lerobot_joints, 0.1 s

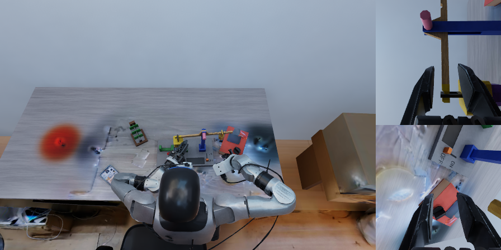R joints -55 -104 61 -41 9 10 39, 242 -175 128, 40 25 -88, 77 42 47, 28. L joints -49 53 -82 -49 46 62 1, 295 4 185, 83 -56 2, 2 -1 -100, 29. Camera -99 -28 1049, 50 3 -87, 2 -100 -2
{"right_j1.pos": -55.0, "right_j2.pos": -104.5, "right_j3.pos": 61.4, "right_j4.pos": -41.5, "right_j5.pos": 9.0, "right_j6.pos": 10.4, "right_j7.pos": 38.7, "right_grip.pos": 34, "left_j1.pos": -48.6, "left_j2.pos": 53.4, "left_j3.pos": -82.4, "left_j4.pos": -48.8, "left_j5.pos": 45.6, "left_j6.pos": 61.9, "left_j7.pos": 1.3, "left_grip.pos": 35}

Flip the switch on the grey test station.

{"right_j1.pos": -55.5, "right_j2.pos": -98.2, "right_j3.pos": 62.3, "right_j4.pos": -40.8, "right_j5.pos": -9.2, "right_j6.pos": 2.7, "right_j7.pos": 45.8, "right_grip.pos": 34, "left_j1.pos": -48.6, "left_j2.pos": 53.4, "left_j3.pos": -82.4, "left_j4.pos": -48.8, "left_j5.pos": 45.6, "left_j6.pos": 61.9, "left_j7.pos": 1.3, "left_grip.pos": 35}
